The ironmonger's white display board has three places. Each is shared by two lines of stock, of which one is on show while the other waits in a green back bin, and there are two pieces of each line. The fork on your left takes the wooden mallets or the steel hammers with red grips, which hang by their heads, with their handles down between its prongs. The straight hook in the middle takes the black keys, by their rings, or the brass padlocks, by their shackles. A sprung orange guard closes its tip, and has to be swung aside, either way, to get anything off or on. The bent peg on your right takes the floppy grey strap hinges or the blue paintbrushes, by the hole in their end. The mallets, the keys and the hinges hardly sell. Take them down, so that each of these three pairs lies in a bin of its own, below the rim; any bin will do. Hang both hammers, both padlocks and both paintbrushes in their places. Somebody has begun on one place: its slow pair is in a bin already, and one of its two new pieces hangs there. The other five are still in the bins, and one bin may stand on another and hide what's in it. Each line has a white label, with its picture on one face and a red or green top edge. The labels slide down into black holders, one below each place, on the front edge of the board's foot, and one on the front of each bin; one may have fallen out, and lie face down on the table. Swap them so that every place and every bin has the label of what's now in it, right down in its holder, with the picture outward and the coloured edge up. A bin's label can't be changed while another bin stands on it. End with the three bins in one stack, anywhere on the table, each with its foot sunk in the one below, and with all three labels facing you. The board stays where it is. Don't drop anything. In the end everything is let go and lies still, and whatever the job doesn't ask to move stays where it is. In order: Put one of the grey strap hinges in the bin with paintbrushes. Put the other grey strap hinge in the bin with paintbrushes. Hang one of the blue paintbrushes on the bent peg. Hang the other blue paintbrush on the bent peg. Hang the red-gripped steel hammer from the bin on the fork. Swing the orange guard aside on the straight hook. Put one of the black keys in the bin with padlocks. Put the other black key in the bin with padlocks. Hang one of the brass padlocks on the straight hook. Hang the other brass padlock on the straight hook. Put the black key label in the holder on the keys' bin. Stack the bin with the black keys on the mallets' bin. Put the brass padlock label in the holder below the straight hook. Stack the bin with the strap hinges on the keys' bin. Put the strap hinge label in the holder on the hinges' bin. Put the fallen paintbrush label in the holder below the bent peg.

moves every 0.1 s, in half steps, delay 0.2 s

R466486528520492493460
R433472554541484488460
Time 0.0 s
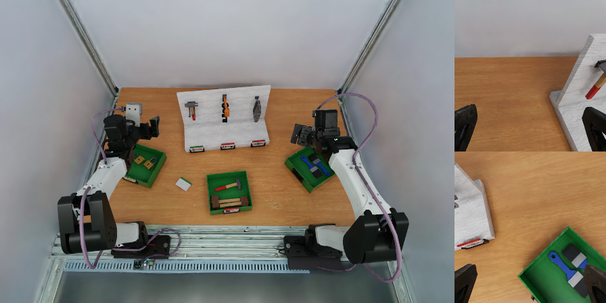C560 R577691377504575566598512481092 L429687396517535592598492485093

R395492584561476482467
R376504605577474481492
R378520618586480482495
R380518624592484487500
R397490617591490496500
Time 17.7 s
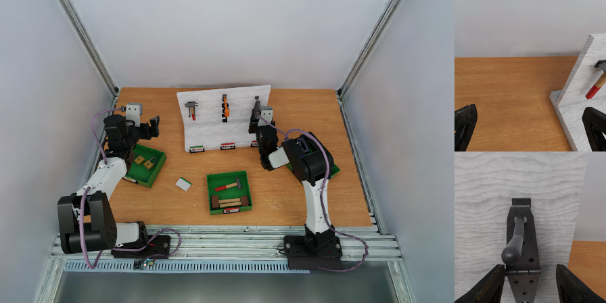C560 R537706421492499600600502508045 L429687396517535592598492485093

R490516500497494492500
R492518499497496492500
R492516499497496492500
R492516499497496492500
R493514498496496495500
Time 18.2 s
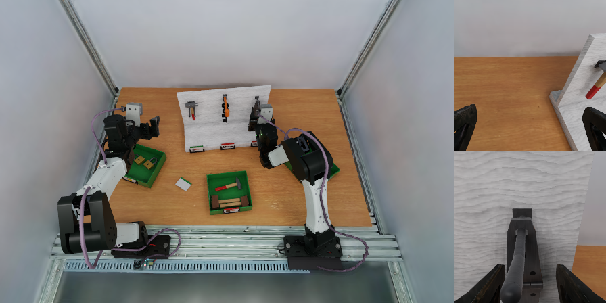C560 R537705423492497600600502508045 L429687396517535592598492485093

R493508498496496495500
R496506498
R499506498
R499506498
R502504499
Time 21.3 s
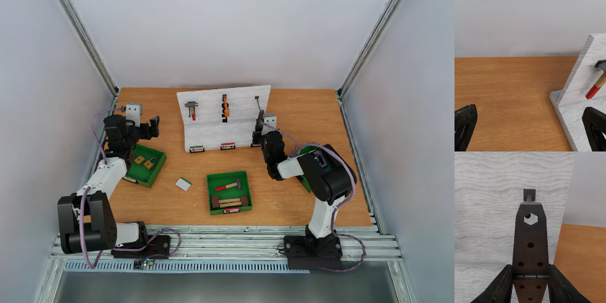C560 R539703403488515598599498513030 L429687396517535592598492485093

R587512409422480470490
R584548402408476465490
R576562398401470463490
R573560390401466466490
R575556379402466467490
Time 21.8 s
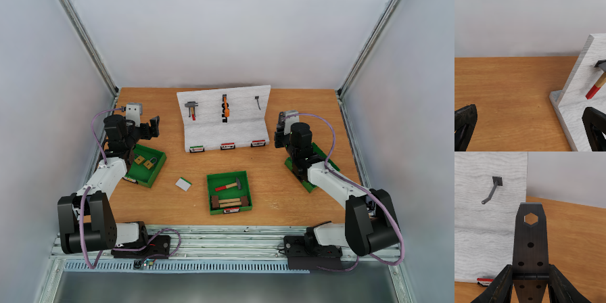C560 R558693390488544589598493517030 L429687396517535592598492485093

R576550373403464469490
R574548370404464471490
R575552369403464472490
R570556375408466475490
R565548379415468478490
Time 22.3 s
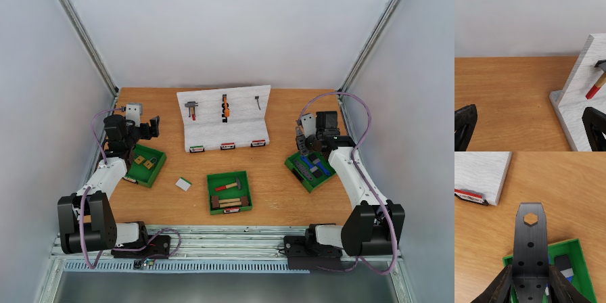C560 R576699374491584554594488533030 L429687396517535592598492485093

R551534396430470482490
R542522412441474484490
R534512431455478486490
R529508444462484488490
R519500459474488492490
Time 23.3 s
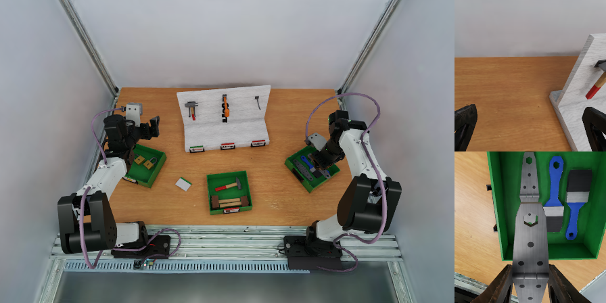C560 R590709354499600506585498552030 L429687396517535592598492485093

R502494486489496498490
R501498487492496499490
R497500490494498499490
R498500494
hold
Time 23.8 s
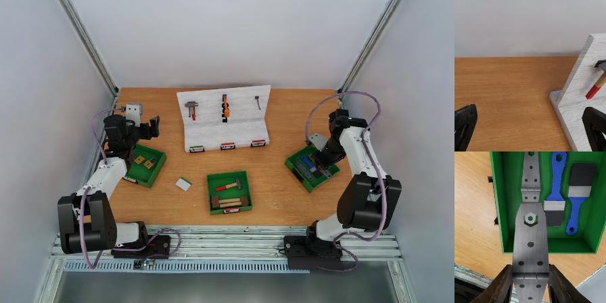C560 R591708353500600502584499554030 L429687396517535592598492485093

hold
hold
hold
R484526536507504500490
R470552571513506501490
R459580589513504501490
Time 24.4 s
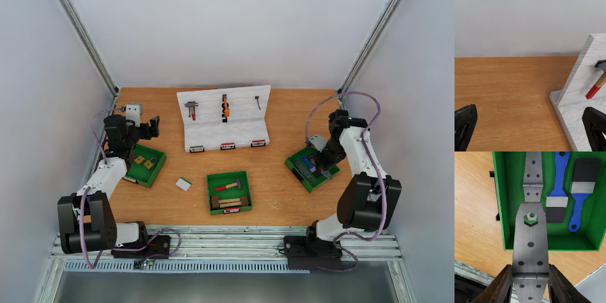C560 R591708352500600500584500554030 L429687396517535592598492485093

R453600591511504502490
R468602561507504502490
R479600532504504502490
R490584507
R492570499501502502490
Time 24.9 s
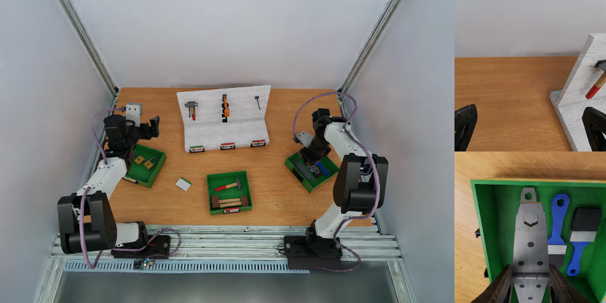C560 R585722364501600503583498555030 L429687396517535592598492485093

R492556496
R493550493500502503490
R492540489
R492528486497502502490
R492520489
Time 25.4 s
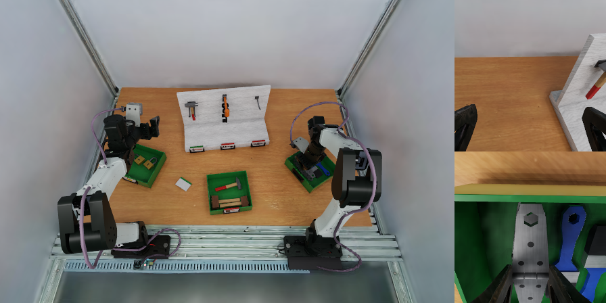C560 R585732365501600503584498555030 L429687396517535592598492485093

R492518489
R492518489
R492518489
R492516489
R494510492
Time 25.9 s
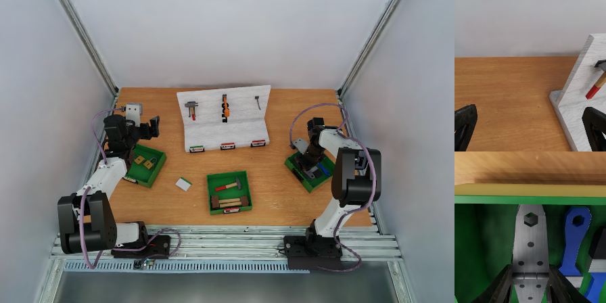C560 R585733364501600502584498554030 L429687396517535592598492485093

R496504498
hold
hold
hold
hold
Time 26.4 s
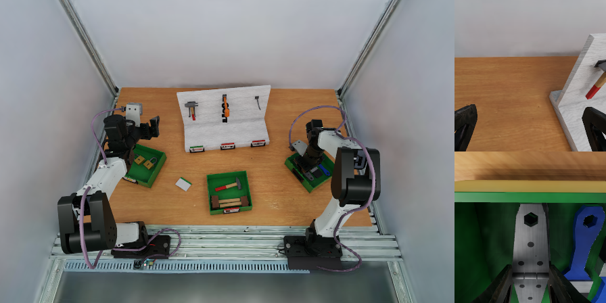C560 R584735363501600501584499554030 L429687396517535592598492485093

R499500498498500501514
R499500498498500501510
R499500498498500501510
hold
hold
hold
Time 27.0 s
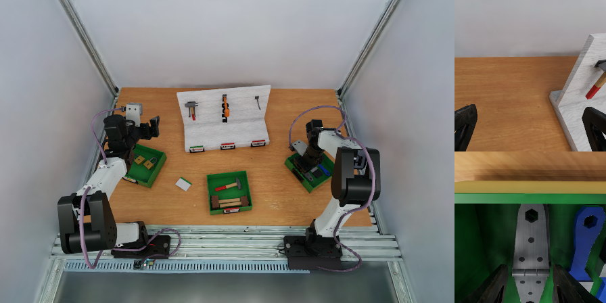C560 R584735363500600501584499554040 L429687396517535592598492485093

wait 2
R500472497
R500446497
R501420502
R501398509507500500500
R518406524510500500500
R532424531510498500500
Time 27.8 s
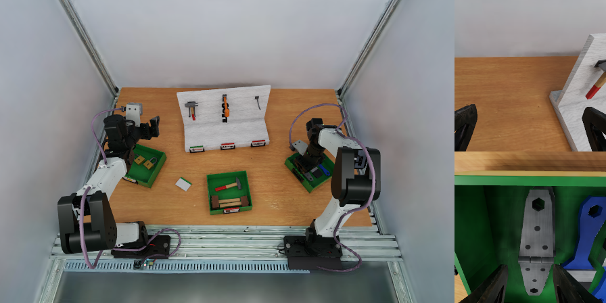C560 R584731362500600498584501554040 L429687396517535592598492485093

R540452535507498500500
R543472535
R537486530
R530490528
R522488521504496499500
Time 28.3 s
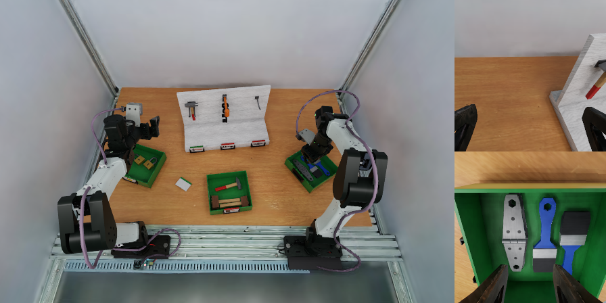C560 R588721368500600502585499553040 L429687396517535592598492485093

R515486517506496501500
R511486512506496501500
R509486513507496500500
R509486513506498498500
R509486513506498498500
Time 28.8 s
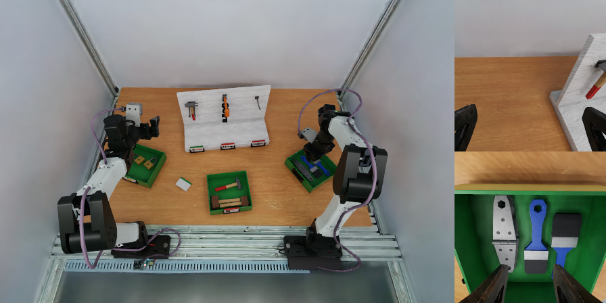C560 R590721369499600501584500554040 L429687396517535592598492485093

R509486513506498498500
R509490509
R505494504
hold
hold
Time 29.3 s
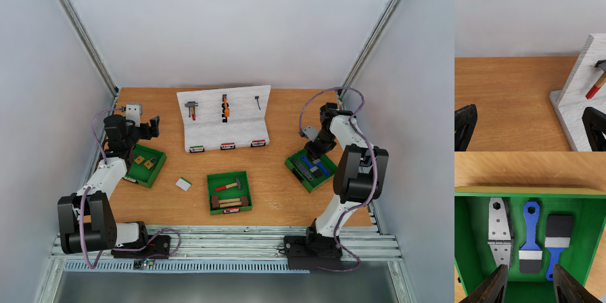C560 R591720371499600503584499555040 L429687396517535592598492485093

hold
R503522510504502499486
R504548519509504499487
R505568516509504499491
R502586503502504499500
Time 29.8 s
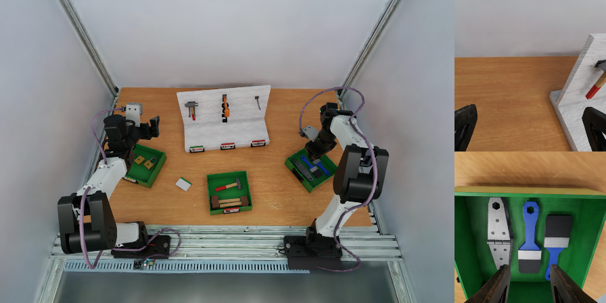C560 R591720372499600504583498555031 L429687396517535592598492485093

R501586494
R502578493494504499500
R500566490494504499500
R501556487494504499500
R500546483493504500500
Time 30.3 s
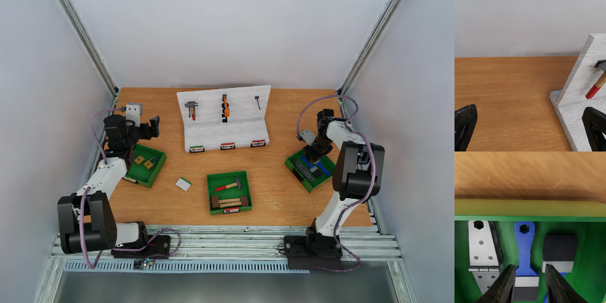C560 R591730373500600506583497555027 L429687396517535592598492485093

R499536481493504500500
R499530481493504500500
R500528480493504500500
R499528478493504500500
R499528478493504500500
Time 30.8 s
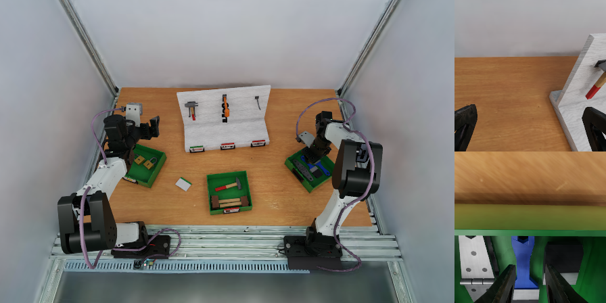C560 R592733373500600506583497555027 L429687396517535592598492485093

R499528478493504500500
R500522483493504500500
R501514492
R502506499
hold
hold
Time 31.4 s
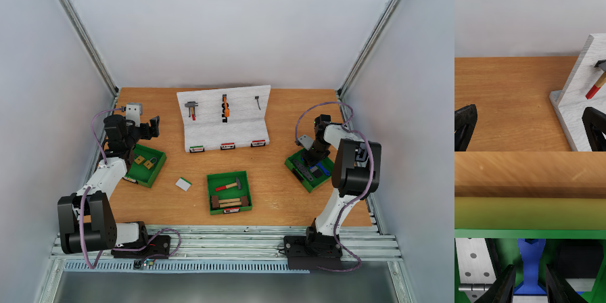C560 R591736371499600503584499554027 L429687396517535592598492485093

hold
hold
R499500498500498500473
R499500498500498500473
R499500498500498500486
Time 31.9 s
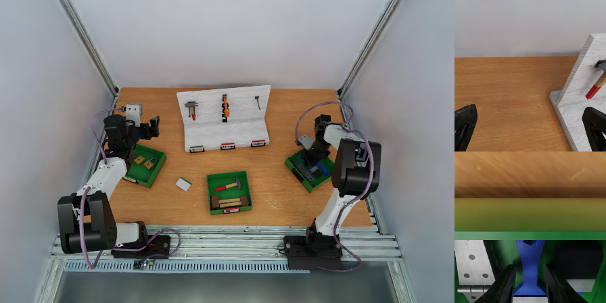C560 R591736371499600503585499553021 L429687396517535592598492485093

R499500498500498500489
R499500498500498500489
R499500498500500500489
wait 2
R500470500
R499440498
R499412498
R499382506
R471356514526506506490
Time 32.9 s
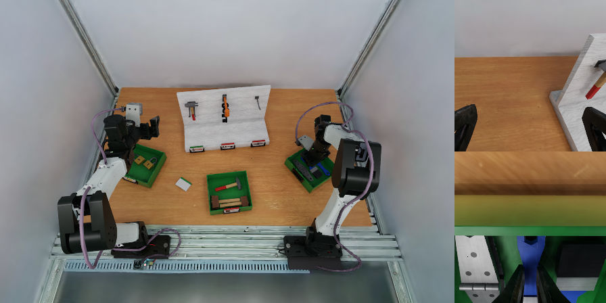C560 R591736370499600501585500553011 L429687396517535592598492485093

R441346508544510513490
R411350503559516519490
R388364505567520528490
R378392522571522533490
R381408544573526536490
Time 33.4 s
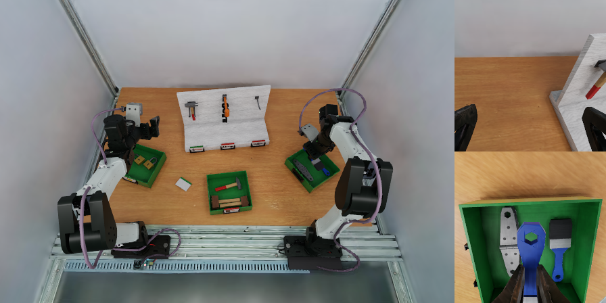C560 R585713370497598520587493549011 L429687396517535592598492485093

R385420566576528536490
R388420584581532537490
R391426602586534536490
R395424614590536539490
R401428629594538538490
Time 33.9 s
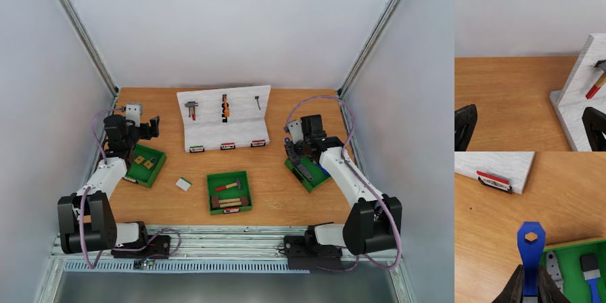C560 R562704372486583554592491538011 L429687396517535592598492485093

R404430639595538539490
R417438634589536537490
R429436623583534536490
R456424606571528533490
R475416595560522528490
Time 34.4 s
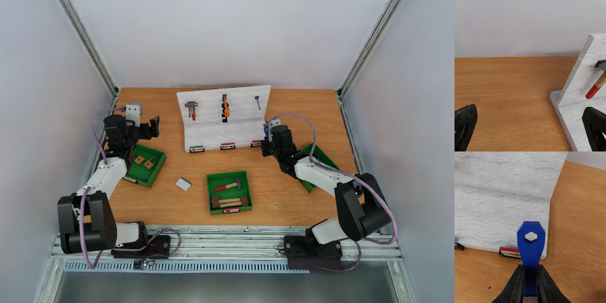C560 R543709388486556582597492522011 L429687396517535592598492485093

R489418577545516521490
R491420569536510519490
R488420555532508516490
R491418546528506514490
R494424536525506514490
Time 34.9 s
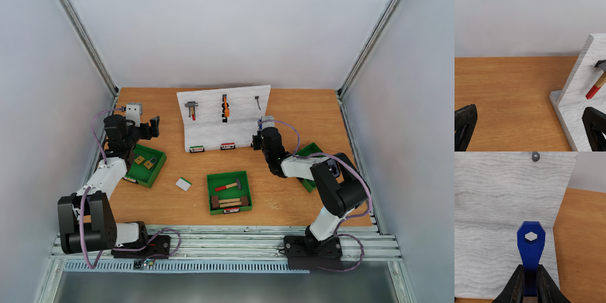C560 R539710399490540591599495514011 L429687396517535592598492485093

R495428534524506512490
R494430532523506511490
R494430532521506512490
R496438528520504510490
R497460517513504508490
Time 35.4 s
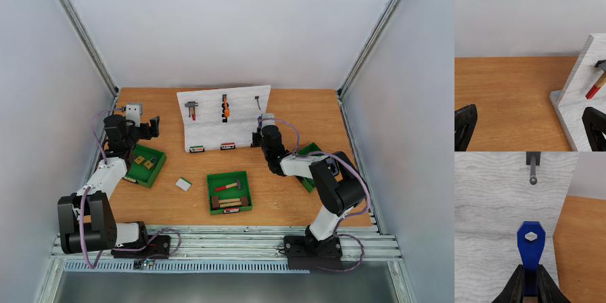C560 R538707401490536593599496513011 L429687396517535592598492485093

R502484506505502504490
hold
hold
hold
R498498504504498499490
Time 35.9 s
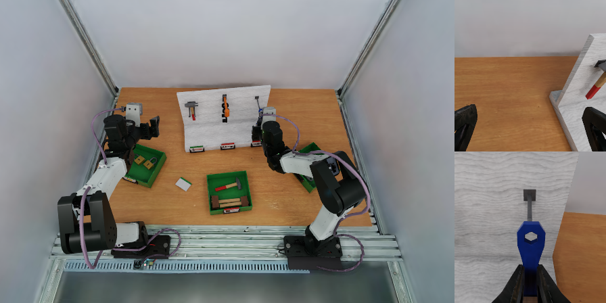C560 R538700405490528595599500510011 L429687396517535592598492485093

R497494510510498500490
R497496512511498502490
R495500514510498500490
R495506511509498499490
R494508509508496497490
R496510505505496496490
R497512502501496494490
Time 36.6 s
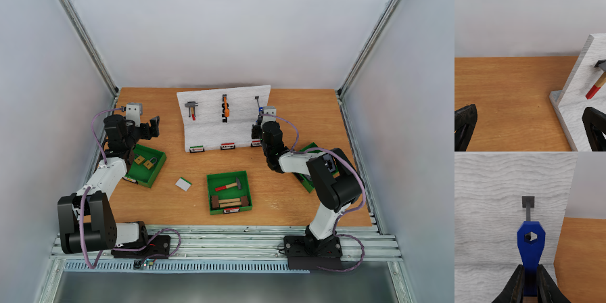C560 R538700407490523597600502510011 L429687396517535592598492485093

R498512501501496494490
R498512501501496494490
R498512501501496494490
R497512500501496494490
R497512500501496494490
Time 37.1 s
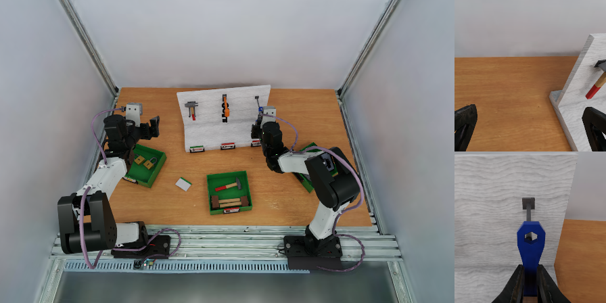C560 R538700407490522597600502509011 L429687396517535592598492485093

R497512500499496496490
R497512500499496496490
R497512500499496496490
R497512500499496496490
R497512500499496496490
R497512500499496496490
R497512500499496496490
R497512500499496496490
R499510498
R499508498500498497490
R497514500
R497518500499496496490
R497518500499496496490
R496518498498496494490
R498518497498496494490
R498518497498496494490
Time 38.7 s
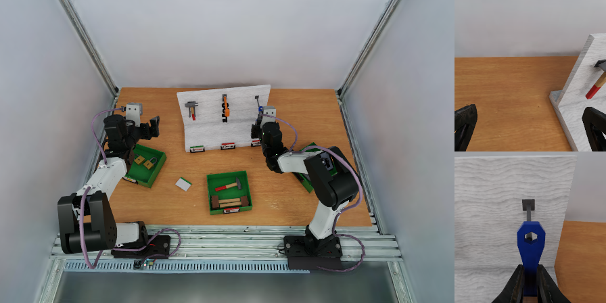C560 R538700408491520597600502509011 L429687396517535592598492485093

R498518497496496495490
R498518497496496495490
R496518495496496495490
R496518495496496495490
R496518495496496495490
R496518495496496495490
R496518495496496495490
R496518495496496495490
R496518495496496495490
R497510482496494495490
R496502468496494495490
R498500460496494495490
R500498456495496496490
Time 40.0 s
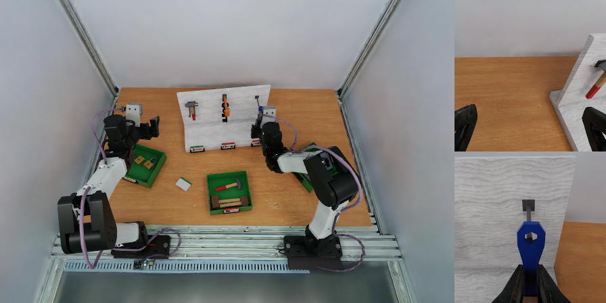C560 R538700408491520598600501509011 L429687396517535592598492485093

R501490464
R498494477
R497508485495496496490
R497518492494496495490
R498520497494496495490
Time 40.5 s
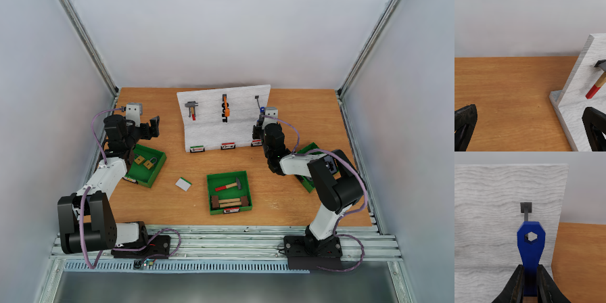C560 R539698405490519598600501509011 L429687396517535592598492485093

R496520495494496495490
R494520495494496495490
R493516493495496496490
R493512493495496496490
R493512493495496496490
R493512493495496496490
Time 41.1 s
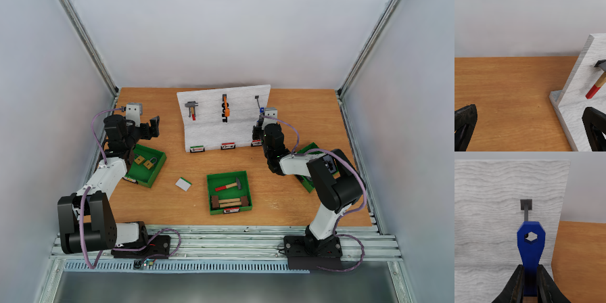C560 R539699405491520598600501509011 L429687396517535592598492485093

R494512495495496496490
R496512495495496496490
R499510496
R499506496
R499502496
R500500497
hold
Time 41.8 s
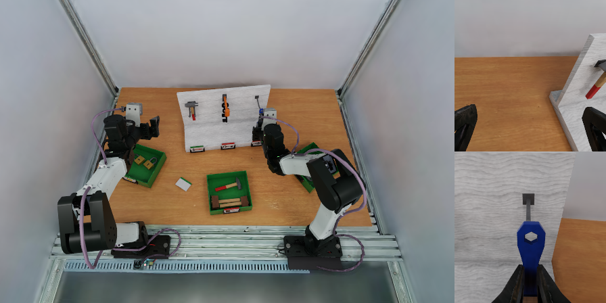C560 R538700405490522597599499511011 L429687396517535592598492485093

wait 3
R501498504
R501500509
R499500513
R496502515
R496502518
R496504522503500500490
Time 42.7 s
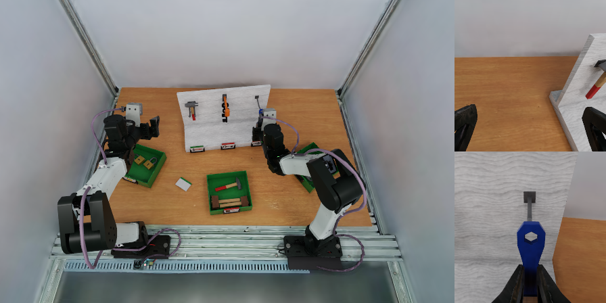C560 R538700405489523597599499511011 L429687396517535592598492485093

R496500522
R496492522
R495482521508502504490
R496478518508502504490
R496478518508502504490
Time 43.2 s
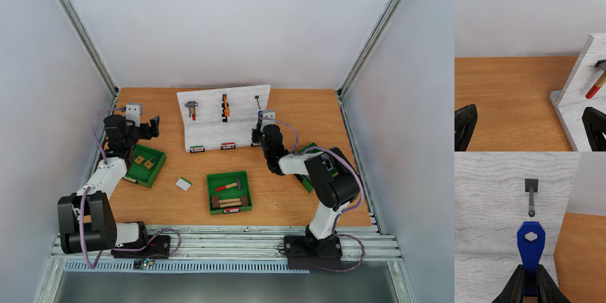C560 R538704405489525596599498512011 L429687396517535592598492485093

R496480518508502504490
R497482517508502504490
R500488510
R502492506
R502492506
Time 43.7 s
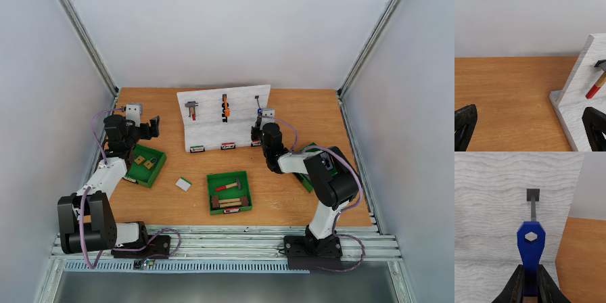C560 R537702407488523597599499512011 L429687396517535592598492485093

R502492506
R502492506
R502492506
R502492506
R502492506
R502492506
R502492506
R502492506
R501494504
R501494504501500502490
R502492506
R504488509503502500490
R504488509
R504488509
R504488509
R504490509
R503490508
R503488508
R504490509
R503490508
R503490508
R503490508
R503490508
R503488508
R504490509
R501486494
R500484483
R501484477501502502490
R503482470
R508480467
R507486465
R506502471
R505518479493500498490
R505526486493500498490
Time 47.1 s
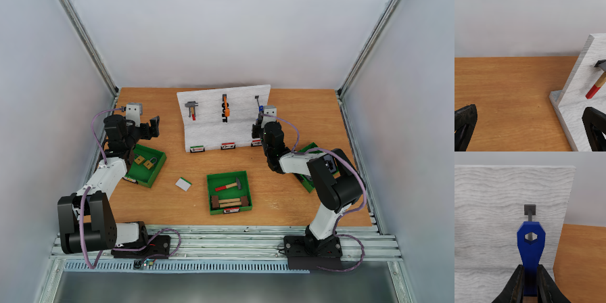C560 R538697407489519598599500511011 L429687396517535592598492485093

R506528491493500498490
R504528492493500498490
R500528490493500498490
R499526488493500498490
R501522487493500498490
R501520487493500498490
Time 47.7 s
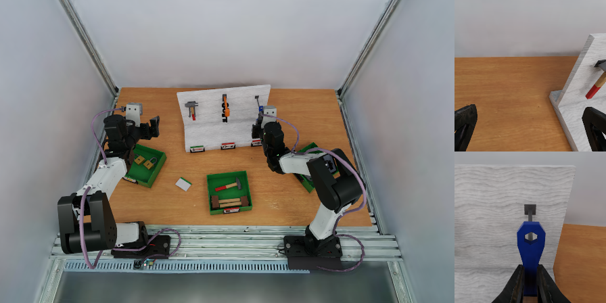C560 R538697407489519597599500511011 L429687396517535592598492485093

R502520489494500499490
R502520489494500499490
R505518489
R503518490
R504514492
R504508495
R502504496
hold
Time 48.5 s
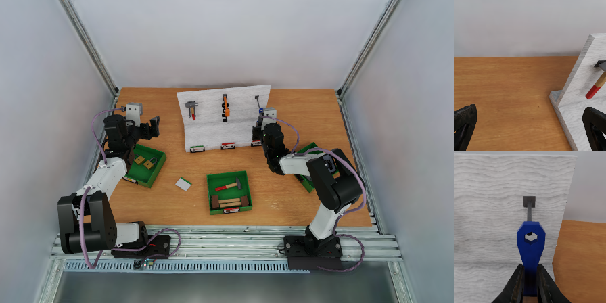C560 R538700406489521597599499511011 L429687396517535592598492485093

hold
hold
hold
R500496500
R500496500
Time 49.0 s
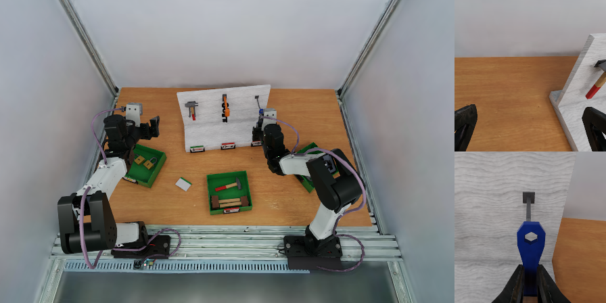C560 R538701405489522597599499511011 L429687396517535592598492485093

R500496500
R499498506
R498502511
R497502517
R495504524
R494504522
R493500520
R491490519
R491486519
R491486519
